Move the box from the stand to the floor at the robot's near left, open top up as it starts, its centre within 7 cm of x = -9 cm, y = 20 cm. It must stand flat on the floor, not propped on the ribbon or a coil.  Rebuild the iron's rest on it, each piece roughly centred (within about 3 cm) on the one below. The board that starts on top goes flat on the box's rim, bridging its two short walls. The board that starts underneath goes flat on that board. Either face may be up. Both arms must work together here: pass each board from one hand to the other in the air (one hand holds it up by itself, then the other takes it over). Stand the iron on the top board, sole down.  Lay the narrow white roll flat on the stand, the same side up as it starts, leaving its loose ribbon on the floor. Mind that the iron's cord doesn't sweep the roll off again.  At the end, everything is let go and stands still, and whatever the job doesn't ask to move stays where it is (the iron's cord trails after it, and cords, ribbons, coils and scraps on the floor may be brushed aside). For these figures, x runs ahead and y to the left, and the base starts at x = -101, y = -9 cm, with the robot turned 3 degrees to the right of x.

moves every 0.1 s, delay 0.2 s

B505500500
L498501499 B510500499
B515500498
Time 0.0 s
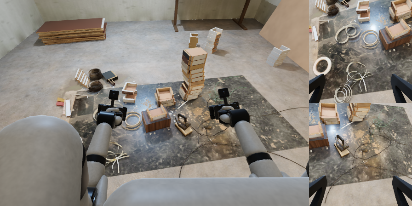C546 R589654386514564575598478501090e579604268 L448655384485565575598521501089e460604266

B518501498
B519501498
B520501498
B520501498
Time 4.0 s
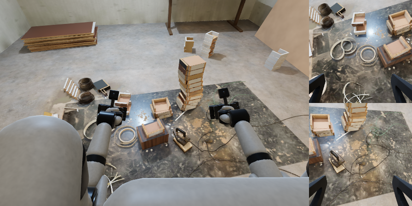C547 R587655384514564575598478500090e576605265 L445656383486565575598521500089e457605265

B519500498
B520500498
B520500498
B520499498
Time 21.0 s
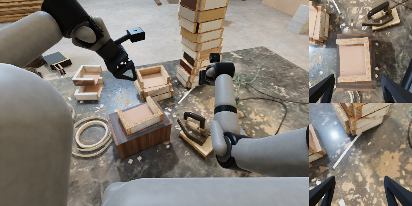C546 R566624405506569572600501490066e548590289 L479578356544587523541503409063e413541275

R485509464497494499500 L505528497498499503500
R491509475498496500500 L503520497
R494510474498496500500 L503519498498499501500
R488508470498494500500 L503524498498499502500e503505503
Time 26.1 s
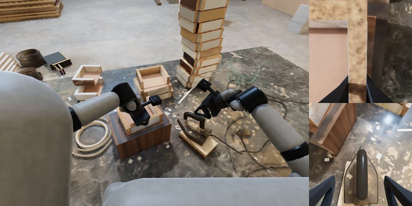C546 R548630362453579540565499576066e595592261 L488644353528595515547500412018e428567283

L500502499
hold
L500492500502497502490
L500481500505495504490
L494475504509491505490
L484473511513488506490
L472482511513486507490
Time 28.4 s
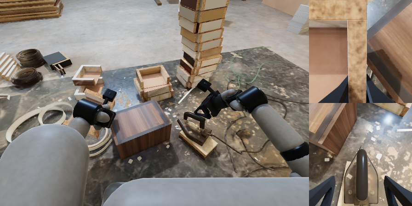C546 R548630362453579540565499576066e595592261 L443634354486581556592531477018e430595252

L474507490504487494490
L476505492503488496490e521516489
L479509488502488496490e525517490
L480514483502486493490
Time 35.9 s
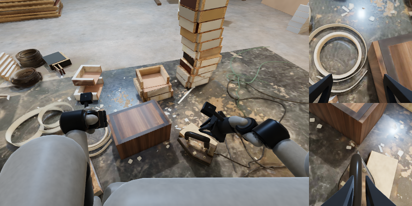C546 R544632338444573539550492586008e604589238 L433636351488578562598500519068e458610247

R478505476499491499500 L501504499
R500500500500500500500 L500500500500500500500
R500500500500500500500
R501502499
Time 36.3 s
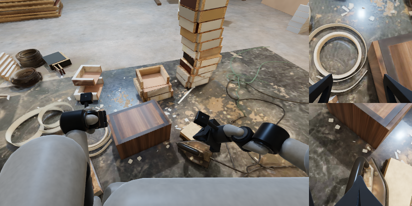C546 R536634327440573532542495591000e614575243 L433636351488578561598500519068e458610247

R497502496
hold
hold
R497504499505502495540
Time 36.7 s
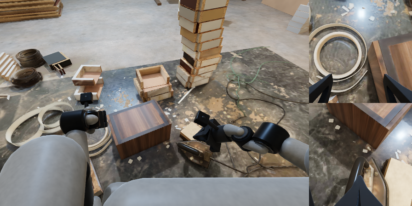C546 R536635327440573532542496591000e614575243 L433636351488578561598500519068e458610247

R496510497509503489540
R496513495512503486540
R499510501514504484532
R496511498514505484518e489513504
R492511498514505486508
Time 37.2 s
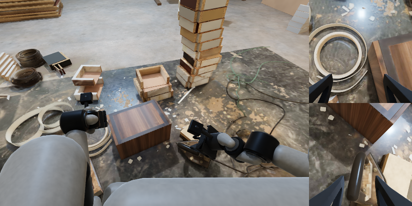C546 R535640324453578541543479588047e613574246 L433636351488578561598500519068e458610247

R496514502514505486500
R499519503513505486500
R500521504508503491500e486516504
R503521509504502496500e491510505
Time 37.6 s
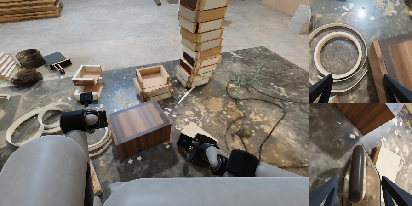C546 R534645323470577556541457581059e609580246 L433636351488578561598500519068e458610247

R509517514503501499500
R507514514
R504509508501501500460
R499504502500501500460
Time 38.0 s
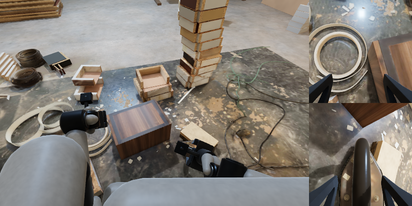C546 R536655325479576562539448576059e605584247 L433636351488578561598500519068e458610247

R496499501500501501460
R498499502501501501475
R498499502501500501476
R498499501501500501476
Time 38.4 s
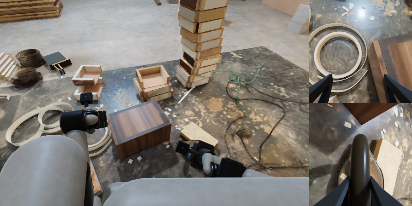C546 R537657326479576562539448576025e604585247 L433636351488578561598500519068e458610247

R498499501500500501476
R499499501
R499499501
R496489509505501501490
R494478517509501502490
R493470523512500503490
R491462529515500503490
R489455532517500503490
R489449536518501503490
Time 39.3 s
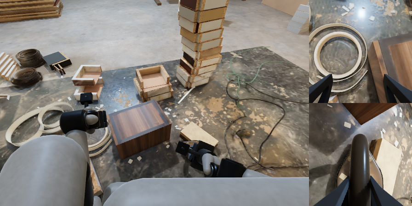C546 R537657325479575563539448576025e604585247 L433636351488578561598500519068e458610247

R487444529515500504490
R486439522512499505490
R481444519508496506490
R476451522507495508490
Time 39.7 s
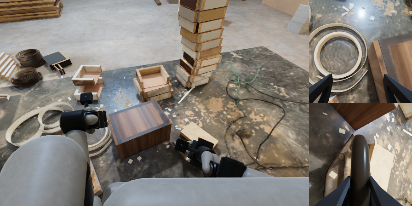C546 R536652327479572566540445573024e604585247 L433636351488578561598500519068e458610247

R474457523506494509490e500496513
R473459521506494509490
R470460519505494510490
R468460519505494511490
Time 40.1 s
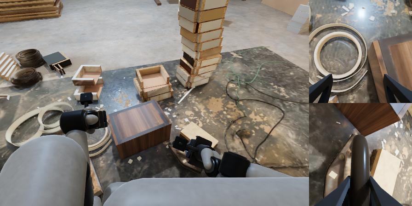C546 R531649324471577556538455581024e606582249 L433636351488578561598500519068e458610247

R466460520505493512490e500491521
R465460520505493512490e500489523
R466460520504493511490
R468462521504493511490
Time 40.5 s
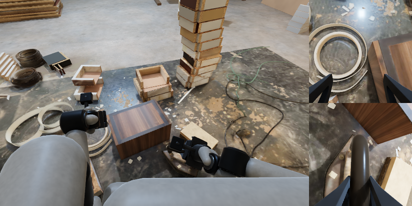C546 R525649320462581545535468588024e607580252 L433636351488578561598500519068e458610247

R466464518504493512490
R463465515502493513490
R459465514501492513490e494496522
R458464514502492513490e493495524
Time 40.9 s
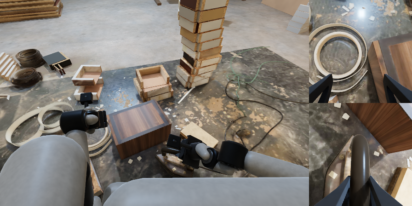C546 R520648318454582534530478593024e606578256 L433636351488578561598500519068e458610247

R457463515503492512490
R456463515502492513490
R447465511500490514490
R500500500500500500490 B500500500
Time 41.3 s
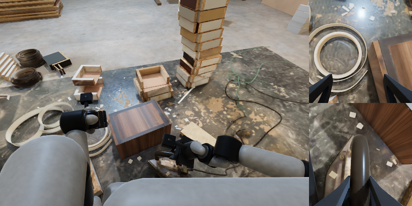C546 R514649316447582524525488596024e605577260 L433636351488578561598500519068e458610247

R500500500500500500490
R486480509503498505490
R486476515504498506490
R491479513504499505490e501496504
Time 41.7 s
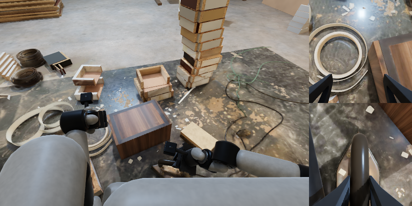C546 R517658311452586516524495597025e604579260 L433636351488578561598500519068e458610247

R490480513505499504490
R487480513505499504490
R486480514505499505490
R486480514505499505490
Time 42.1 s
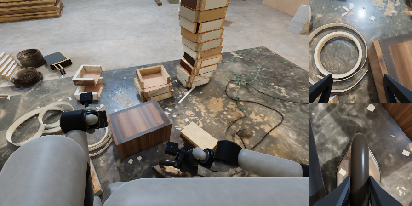C546 R518658311452586515524497597025e605578260 L433636351488578561598500519068e458610247

R482473518506499506490
R477467522508498508490
R473461526510498509490
R469455530512498511490
R467449532512496513490
R466446533512495514490e499491515
R466441531509489516490e502484518
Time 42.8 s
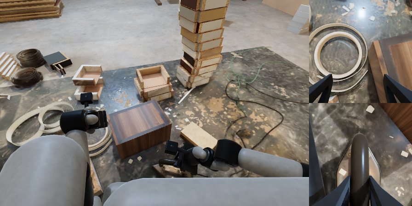C546 R517656312450585515524496597025e605577260 L433636351488578561598500519068e458610247

R468439528507484518490
R460449523506487515490
R450460517507492511490
R450466514507494509490
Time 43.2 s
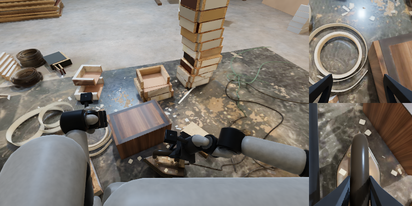C546 R513647317439579510513497599025e606573264 L433636351488578561598500519068e458610247

R443463509507494511490
R438461510508494511490
R443462513508495511490
R443460514508496511490
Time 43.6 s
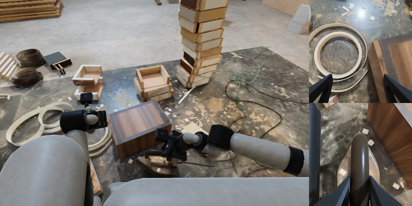C546 R505647318438578506509499600025e602577267 L433636351488578561598500519068e458610247

R440460515509496510490
R445461514509496510490
R444462511508495511490
R442465510507495511490
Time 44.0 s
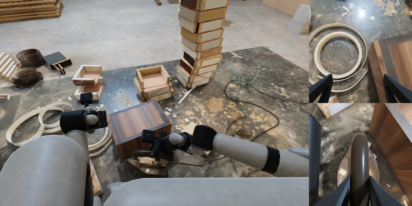C546 R491648318437577505506499600025e593584272 L433636351488578561598500519068e458610247

R451473511507496511490
R461476511507497511490
R471478509506498510490
R476478508505498508490
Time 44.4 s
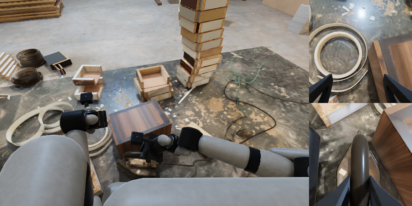C546 R482651317436577504504498600025e586588274 L433636351488578561598500519068e458610247

R479477507505498507490
R482479508505499506490
R484483507504499505490
R487486506503499504490
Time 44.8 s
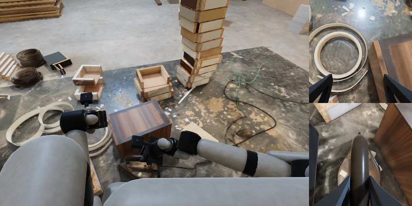C546 R483655316437578503504499600025e585589273 L433636351488578561598500519068e458610247

R488488505502499503490
R488486505502499504490
R488487505502500503490
R490489505502500503490
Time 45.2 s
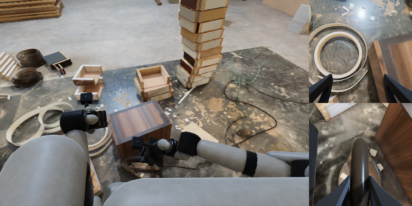C546 R483657316438578503504499600025e584589273 L433636351488578561598500519068e458610247

R491491504502500503490
R492493503502499502490
R494495503501500502490
R494495502
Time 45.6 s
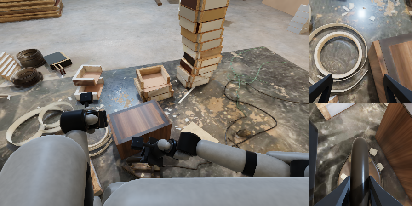C546 R484657316438579503504500600025e584589273 L433636351488578561598500519068e458610247

R494495502
R494495503
R494495503
R494494503
R494495503
R494495502
R494495502
R494495503
R494495503
R494495503
R494494503
R494495503
R494495503501500502536
R494495502501500501536
R495495502501500501532
R498498502501500500512
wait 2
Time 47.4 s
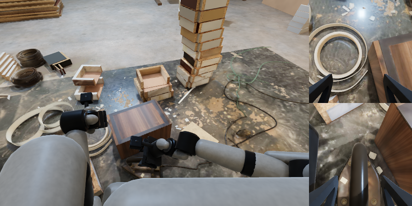C546 R482656316437577503503499600059e584589273 L433636351488578561598500519068e458610247

hold
hold
R503490501
R507480500
R510469500 L513501503500504500500
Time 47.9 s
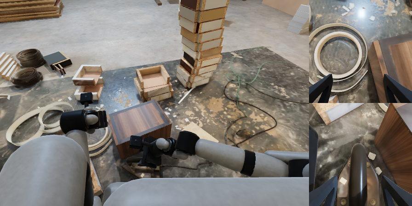C546 R481655317437577503504498600060e584589274 L433636351488578561598500519068e458610247

R518472499 L526501506500508500500
R525480500499503499500 L535500509499510500500
R530487503499505499500 L534498509500510501500
R535494504499506499500 L535497510500510501500
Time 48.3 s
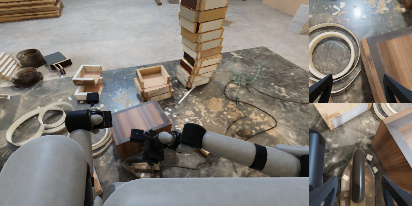C546 R484643317435576504503497600060e589585274 L441637353493579561599499512068e458610247

R524498500498504499500 L520499505500506501500
R526502502499505499500 L520498507500506501500
R532504501498506500500 L527499508500508501500
R541506504499508500500 L537499510500511500500
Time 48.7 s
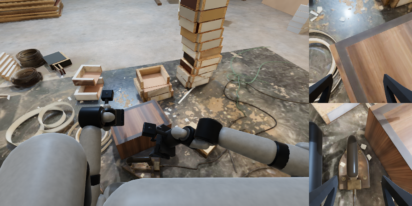C546 R494639319437577509510497599060e597580271 L453636356501579562600499500068e457609249

R529507501499505499500 L519500506500506501500
R526506498498505499500 L519500506500506502500
R530503501498506501500 L528500508500509501500
R538503504499508500500 L537500510500511500500
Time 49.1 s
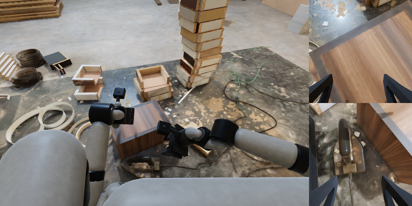C546 R506640321438577514518497598060e604575266 L464636358508579561599499488068e456608252

R529507500498506499500e513481495 L520498508501506501500
R526506498498505500500e512480496 L522499505501506501500
R531503503499506500500 L529500504500508501500
R542504508500508498500 L538500505499511500500
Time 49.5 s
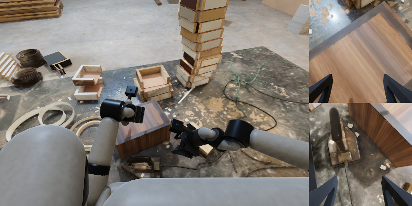C546 R516640322438576518526499597060e609570262 L476636360514579559597499477068e455607256

R529504503499505499500 L521498505500506500500
R526507500498506500500 L521498503501506501500
R530506505498508501500 L530501500500507501500
R540507510498509500500 L539501499500510500500
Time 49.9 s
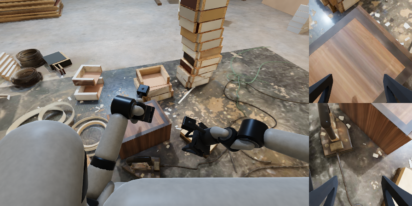C546 R527640325440576523533498594060e613563260 L487636361520580557594500467068e455606260

R529507505498506499500 L522498502500505500500
R524508507497506500490 L522498500500505501500
R526508513497508502490e502494501 L530500496500507501500
R533509520498509502494e502494501 L539502492499509500500
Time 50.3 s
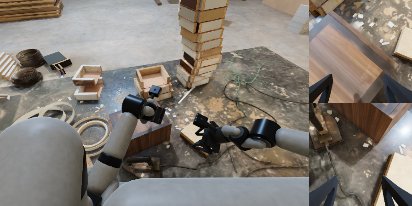C546 R538641328441576528542500591058e616559258 L499636360526580554590500457068e456605263

R525506512498506501500 L521500497500504500500
R518505515498506502489 L520499496500504501500
R519507521497507503489 L527500491500505502500
R525510528497509503493 L537501487499507501500
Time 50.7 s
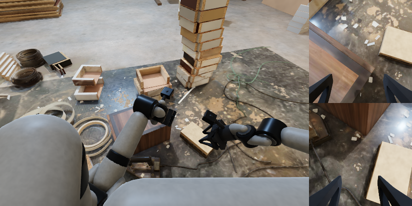C546 R548644334443575532551503586047e616558259 L510637358530581550586499449068e459604265

R511505516498506504500 L523501493500504500500
R507505518498505504486 L520501493500504501500
R509508524497507505486 L526501490500505502500
R515510532496509505492 L537501485499507501500
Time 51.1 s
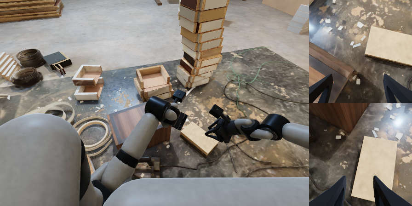C546 R556647343444575535559507580034e615561260 L521637353533582547582499443068e462604266

R508506519497505504500 L522500492499504500500
R505505521498505504488 L519504494500504501500
R508508526497507505488 L525509491500506501500
R513509533496509505493 L534512485499508501500
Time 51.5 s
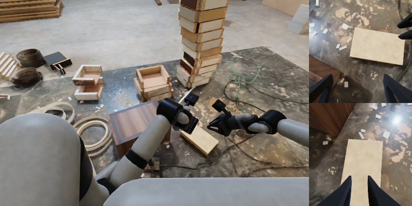C546 R561650352444574538566511575022e612566263 L532638349537582543578499437068e466604267

R506504520498505504500 L522506492500505500500
R501502514499503504493 L511513499501504500500
R502504511498502503493 L507522501501505500500
R505504513498503502500 L507526497499505500500
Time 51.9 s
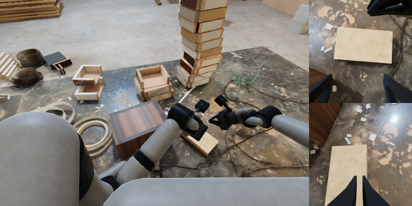C546 R565653362444572541572518568004e607571268 L541642344538584539572499431068e469603269

R505502511499502501500 L504522496499504501500e499500499
R503501509500502501500 L503514499501503501500
R502501504 L503511499501503500500
L503511498
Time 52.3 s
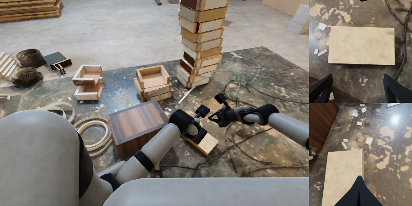C546 R566654366443571542573521565000e605573270 L543651344540584537569500427068e468603270

L500511500500502500500
L500509500
L499508500
L500508500500502500500
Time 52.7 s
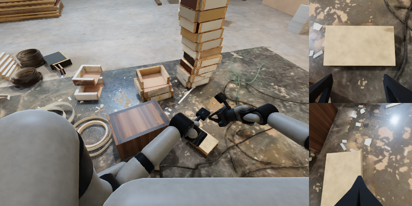C546 R566654367443570542574521564000e604574271 L544654344541583537567500426068e468603270

L500509499
L499506500
L500503500
hold
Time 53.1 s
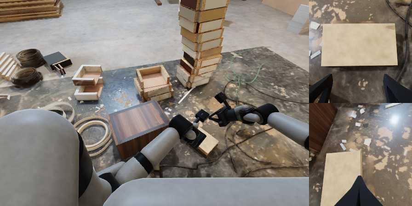C546 R566654367443570542574521564000e604574271 L544657344542583536566499424068e467602270

hold
hold
hold
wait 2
R501510498 L500510499
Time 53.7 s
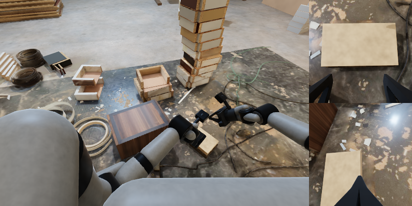C546 R566654367443571542574521564000e604574271 L544657344542583536565499424068e467602270

R501518497499499500500 L500520498
R501524496 L500528497
R499526495499499500500 L502528497499498500500
R498519496 L502518498
R497515497 L503512501
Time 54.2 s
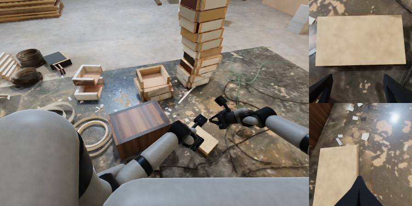C546 R568660366444572541574521565000e602576272 L544666343541584536565501424068e468603270

R498513499500500500500 L501511503
R500515498 L500512502
R498513497 L500509501
R498510498 L501504501
